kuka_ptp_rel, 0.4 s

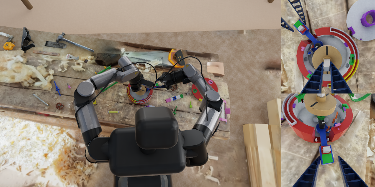R joints -63 -49 68 -51 46 -64 -22, 448 -120 23, -3 72 -69, 97 20 17, 40. L joints -91 40 -79 -80 -76 -71 -37, 397 11 101, -9 -25 -96, -94 34 0, 13. Camera -14 33 1271, 30 -2 -95, -5 -100 1

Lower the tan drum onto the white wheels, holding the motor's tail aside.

R: PTP_REL {A1 -0.02, A2 0.12, A3 -0.03, A4 0.20, A5 -0.01, A6 -0.07, A7 -0.10}
R: GRIP(40.4)
L: PTP_REL {A1 0.88, A2 -0.03, A3 -0.33, A4 0.41, A5 -0.40, A6 0.59, A7 0.78}
L: GRIP(0.0)
